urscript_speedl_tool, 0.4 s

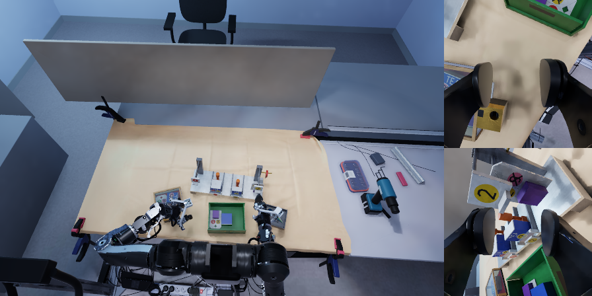R 192 1120 450, 0 27 96, 41 88 -25, 46. L -148 1136 396, 53 80 29, 42 5 -90, 49. Camera 1255, 1 83 55, 100 -1 0

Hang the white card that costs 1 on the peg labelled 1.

speedl(in_tool([0.001, -0.002, 0.001, 0.00, 0.00, 0.00]), a=5) # right
rq_move(122) # right
speedl(in_tool([0.087, 0.052, 0.186, -0.47, -0.82, 0.64]), a=5) # left
rq_move(113) # left
